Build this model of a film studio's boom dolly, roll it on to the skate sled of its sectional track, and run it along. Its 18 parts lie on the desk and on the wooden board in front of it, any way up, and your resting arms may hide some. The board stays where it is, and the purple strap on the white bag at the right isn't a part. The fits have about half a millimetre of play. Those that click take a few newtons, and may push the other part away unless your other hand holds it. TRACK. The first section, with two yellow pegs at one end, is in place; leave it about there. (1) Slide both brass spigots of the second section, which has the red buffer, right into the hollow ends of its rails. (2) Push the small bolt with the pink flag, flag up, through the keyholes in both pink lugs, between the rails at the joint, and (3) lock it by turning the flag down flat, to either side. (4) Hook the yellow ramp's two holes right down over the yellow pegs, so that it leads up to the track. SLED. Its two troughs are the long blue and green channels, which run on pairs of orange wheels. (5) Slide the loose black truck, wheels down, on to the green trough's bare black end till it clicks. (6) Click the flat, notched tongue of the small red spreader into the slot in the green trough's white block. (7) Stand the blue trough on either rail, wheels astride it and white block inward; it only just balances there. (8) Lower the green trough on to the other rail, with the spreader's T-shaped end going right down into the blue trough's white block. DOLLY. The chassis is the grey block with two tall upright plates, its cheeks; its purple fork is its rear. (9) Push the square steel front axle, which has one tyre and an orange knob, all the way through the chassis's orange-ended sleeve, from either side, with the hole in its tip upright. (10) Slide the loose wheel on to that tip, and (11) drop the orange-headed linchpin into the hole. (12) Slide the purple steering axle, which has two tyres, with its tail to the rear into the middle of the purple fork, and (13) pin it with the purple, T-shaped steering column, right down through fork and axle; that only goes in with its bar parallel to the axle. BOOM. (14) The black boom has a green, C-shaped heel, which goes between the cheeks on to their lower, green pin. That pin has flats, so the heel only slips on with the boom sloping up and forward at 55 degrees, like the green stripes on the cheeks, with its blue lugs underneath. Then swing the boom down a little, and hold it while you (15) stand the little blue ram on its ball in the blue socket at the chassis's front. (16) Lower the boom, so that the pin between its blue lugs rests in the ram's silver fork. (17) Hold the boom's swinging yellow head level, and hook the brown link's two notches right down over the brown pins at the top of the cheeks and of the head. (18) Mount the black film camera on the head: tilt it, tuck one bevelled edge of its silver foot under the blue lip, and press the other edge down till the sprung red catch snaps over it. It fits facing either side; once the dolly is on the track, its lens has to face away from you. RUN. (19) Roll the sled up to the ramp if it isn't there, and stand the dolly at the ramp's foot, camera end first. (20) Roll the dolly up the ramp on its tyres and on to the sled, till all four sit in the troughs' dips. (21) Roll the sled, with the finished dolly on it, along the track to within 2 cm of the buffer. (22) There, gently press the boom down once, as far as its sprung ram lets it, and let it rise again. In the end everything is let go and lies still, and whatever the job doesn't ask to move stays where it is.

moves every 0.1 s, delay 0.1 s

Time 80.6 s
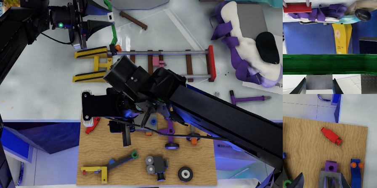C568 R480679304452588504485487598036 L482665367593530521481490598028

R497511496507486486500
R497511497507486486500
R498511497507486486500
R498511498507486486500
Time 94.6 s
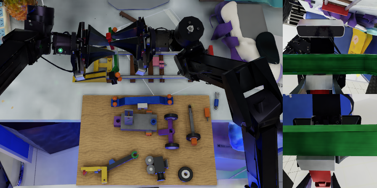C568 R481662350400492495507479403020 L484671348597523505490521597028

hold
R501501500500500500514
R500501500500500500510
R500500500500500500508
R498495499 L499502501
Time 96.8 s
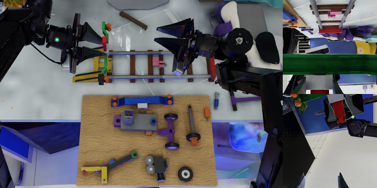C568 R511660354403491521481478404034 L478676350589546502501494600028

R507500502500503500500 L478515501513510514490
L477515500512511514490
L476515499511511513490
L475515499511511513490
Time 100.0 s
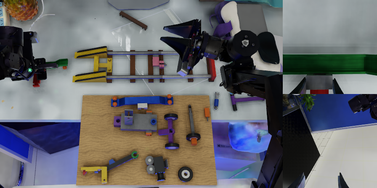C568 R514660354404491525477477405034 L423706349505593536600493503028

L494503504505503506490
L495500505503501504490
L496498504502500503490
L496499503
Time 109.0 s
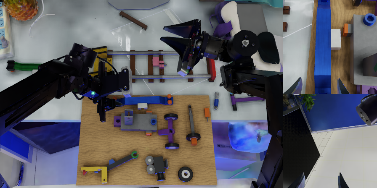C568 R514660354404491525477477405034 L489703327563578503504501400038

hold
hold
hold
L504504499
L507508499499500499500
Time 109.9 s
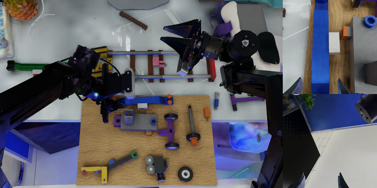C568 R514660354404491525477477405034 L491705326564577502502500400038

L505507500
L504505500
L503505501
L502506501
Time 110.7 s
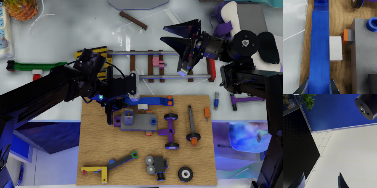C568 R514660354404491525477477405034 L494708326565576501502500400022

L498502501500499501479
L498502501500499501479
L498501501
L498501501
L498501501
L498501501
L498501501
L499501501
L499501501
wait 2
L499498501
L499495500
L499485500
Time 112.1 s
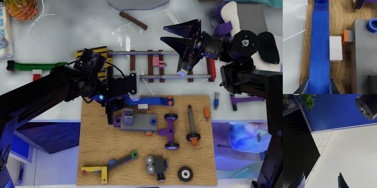C568 R514660354404491525477477405034 L494708326564577501503499400022

L500476499
L497470503498501495490
L493469506495502491490
L486474510492503487490
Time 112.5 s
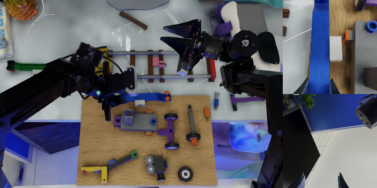C568 R514660354404491525477477405034 L491702328562578503506498400022

L484476511491504484490
L483479511491503482490
L483479511492502480490
L484477512494502478490
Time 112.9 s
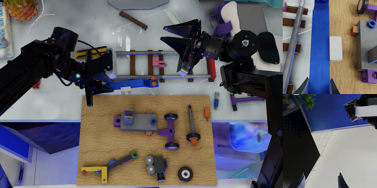C568 R514660354404491525477477405034 L481696334572569497508488401022

L484476512495501477490
L483475513496500476490
L483474514497499476490
L482473515499497475490
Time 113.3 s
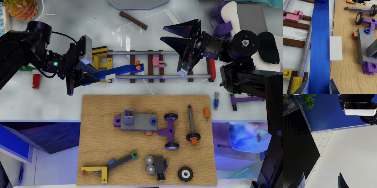C568 R514660354404491525477477405034 L471691340585552496508480402022

L482472515500496474490
R493502500500497500500 L487475513501497477490
R487504499500494500500 L491478510501498481490
R474509497500489499500 L499482504502500486490
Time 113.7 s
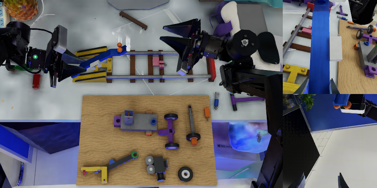C568 R513660355403491524478478405034 L463687345594534502510478403022

R469512496500486499500 L502485501502500490490
R476510496499488499500 L505487500502501492490
R481508497499490499500 L504487500501501493490
R483506498500491499500 L504486500501501493490
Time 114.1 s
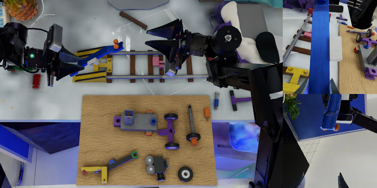C568 R503664353401492510492479403034 L462686346595530503509478403022

R482508497499492499500 L504488500501500493490
R485508497498493499500 L504491500501500494490
R489506499498494499500 L502494500501500496490
R493504499499496500500 L501494500
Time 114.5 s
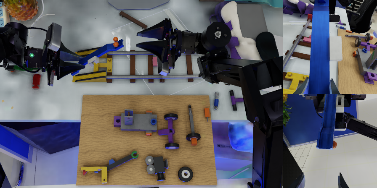C568 R497665352400493501501479402034 L463684346597525503508479403022

R493504498499496500500 L500496500
R493504498499496500500 L500498500
R492504498499496499500
R492504499499496499500
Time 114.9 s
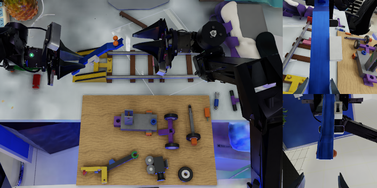C568 R495666352400493497505478402034 L463683346597524503508479403022

R493505499500496499500
R496505499
R498503499
R499502500
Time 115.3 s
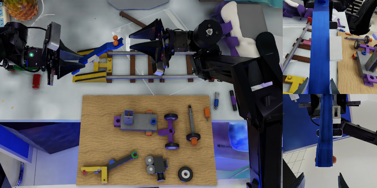C568 R493667352400493494508478403034 L463683346597524503508479403022

R499502500
R499503499
R499503499
R499502499
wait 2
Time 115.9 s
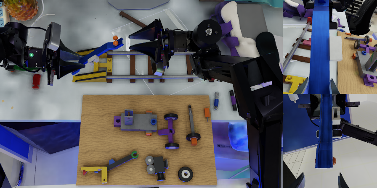C568 R493667352400494493508478403034 L463683346597524503508479403022

hold
R494500500
R489500499500501501500
R491500500
R493500501
R494499503
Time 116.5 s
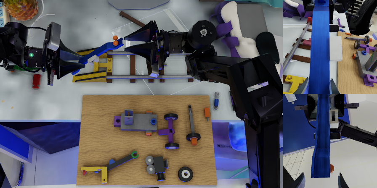C568 R490668351401493492509478403034 L463683346597524503508479403022

R492499502
R491499502
R494499502501502500500
R495499502
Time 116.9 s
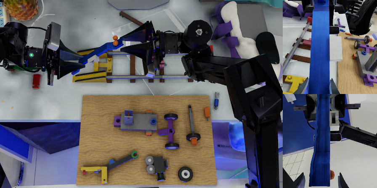C568 R487668350401493492509478403034 L463683346597524503508479403022

R494498502
R495497501501501501466
R498497502501501501466
R500497501501501501479
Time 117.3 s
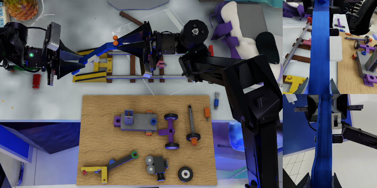C568 R485668351400493494508478403022 L463683346597524503508479402022

R500497501501501501479
R500497501501501501479
R500497501
R500497501
R500497501
R500498501
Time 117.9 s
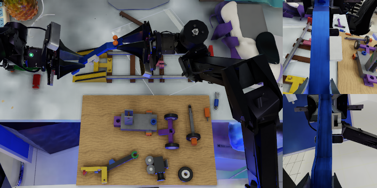C568 R485668351400493494508478403022 L463683346597524503508479402022

R500498501
hold
hold
L500501500499500500514
L500501500499500500512
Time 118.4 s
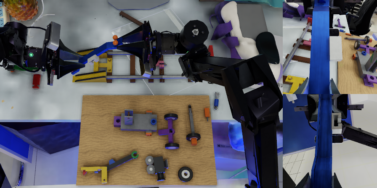C568 R485668351400493494508478403022 L463682346597523503508479402022

L500501500500500501510
R500502498
R500502498
R500502498
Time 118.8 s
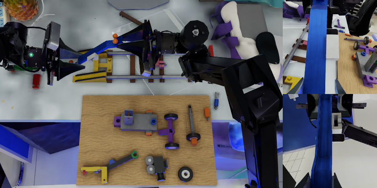C568 R485667351400492495506479402022 L463682346597523503508479403032

R500502498
hold
L497501500
L494499500
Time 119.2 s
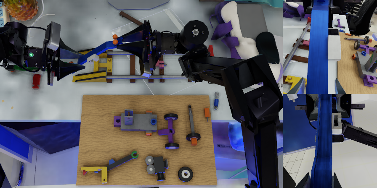C568 R485667351400492495507479403022 L463682346597524503508479403032

L484498500
L477498500
L470501499501501504500
L468503500503502508500
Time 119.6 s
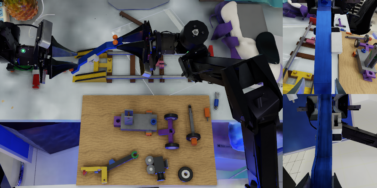C568 R485668351400493494507479403022 L457681347597524504509480402032

R502501500497501499490 L467508502505503513500
R504503499493502499490 L467513504506504516500
R507504500488503499490 L467518506505504518500
R509505501484505499490 L466521506504503518500
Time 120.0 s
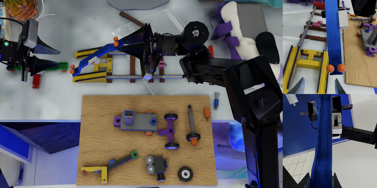C568 R486669350400494495506473404022 L444684349592540503508489401032

R507503502487505499490 L475516503502502512500
R506503502488505499490 L474516503502502511500
R507504502486505499490 L471518504503503512500
R508504502487505499490 L471518505503502512500
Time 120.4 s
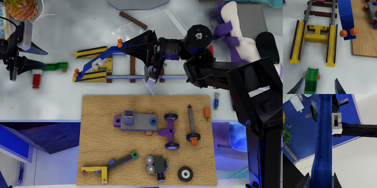C568 R488671350400496501501458409022 L434690351583555503507494400032

R508504502487505499490 L470519504503502513500
R508504501486505499490 L468520505504502513500
R507504501486505499490 L469520506504502513500
R507505501485505499490 L468521506504503513500
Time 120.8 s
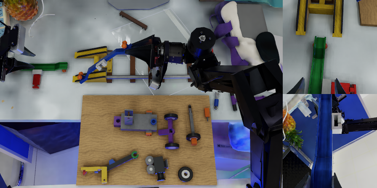C568 R491673349400499507495443418022 L423696353573568504506500400032

R508506500484505499490 L467521506504504514500
R507505500486505499490 L472518504503503512500
R508505500485505499490 L477515503503503511500
R509506500482506499490 L480513503503503510500
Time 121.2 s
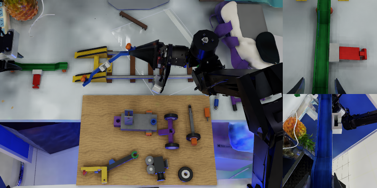C568 R493675349401504512489430429022 L412703355562579505502505400032

R511507500480506499490 L488509501501502506500
R511508500479507498490 L494505499
R511508500479507498490 L497502499
R511508499478506499490 L498502499
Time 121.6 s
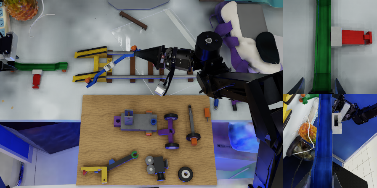C568 R497678349402510519481416449022 L408705356556582506500507400032

R510508499478506499490 L499502498
R510509498478507499490 L499502498
R510508498479507500490 L499501498
R510508498479507500490
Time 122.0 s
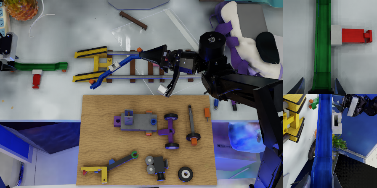C568 R501680348405519524475407473022 L408706356556583505500506400032

R510508499478507500490
R510508498478506500490
R510509498478506500490
R510507498478507500490
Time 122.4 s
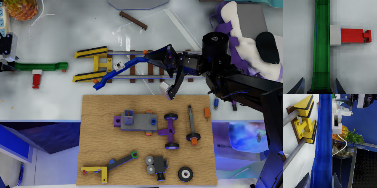C568 R505683348407527526472404500022 L408706355556583505500506400032

R509506499479507500490
R508506499479507500490
R508507498479507500490
R508506498478507500490
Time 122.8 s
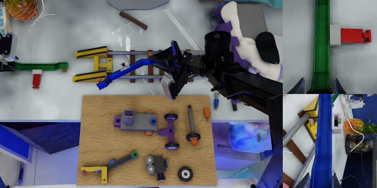C568 R508686348411536527471408526022 L408706355556583505500506400032

R508506498478507501490
R508506498478507501490
R507506498479507501490
R507506498479507501490
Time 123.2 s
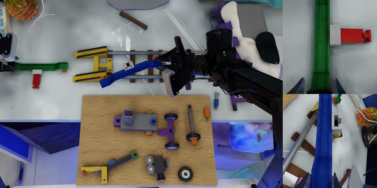C568 R511689347414544525473418551022 L408706355556583505500506400032

R506507498478507501490
R506507497478507501490
R505509497478507500490
R505509497477507500490
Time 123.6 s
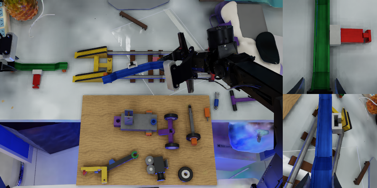C568 R514691347417551521477434571022 L408706355556583505500506400032

R505509497477507501490
R505510496477508501490
R504510497477508501490
R503509497478507501490
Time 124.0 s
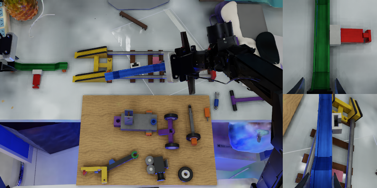C568 R516694347420558515484454587022 L408706355556583505500506400033

R503508497478507501490
R502508497477507501490
R501508497478507501490
R501508496478507501490
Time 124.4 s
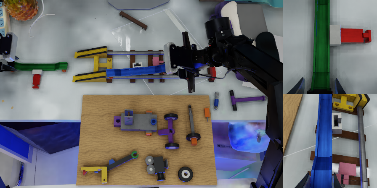C568 R517697347422563508492477597022 L408706355556583505500506400032

R500506496484505501490
R500504497487504501490
R499503497488503501490
R499502498492502502490
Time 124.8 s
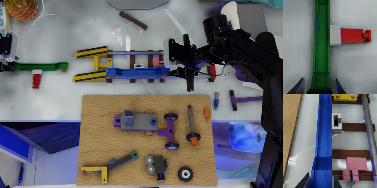C568 R517699347424565502497494600022 L408706355556583505500506400033

R499501497495501502490
R499500498497501502490
R499500498497500502490
R499500498497500502490
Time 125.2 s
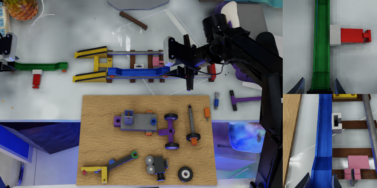C568 R518700347424565500499498600022 L408706355556583505500506400032

R499500498498500502490
R498498498
R498498498
R498498498
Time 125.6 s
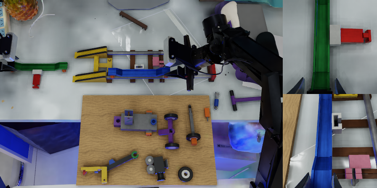C568 R518700347424565500499500600022 L408706355556583505500506400032

hold
hold
hold
hold
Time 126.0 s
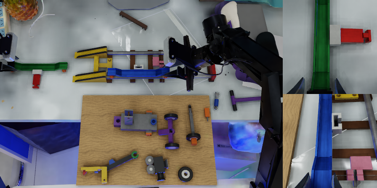C568 R517700346423564499499500600022 L408706355556583505500506400032

R499502500 L504503500
R499504500 L507507500
R499505500 L508508501
R499506500 L508505503
R499507500 L506503503
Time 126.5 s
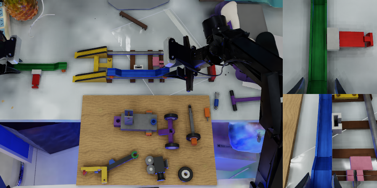C568 R517700346423564500499500600022 L410709355557582504499505400033

R499507500 L505503502
R499505499 L504500502
R499504499 L504500503
R499505499 L504501502
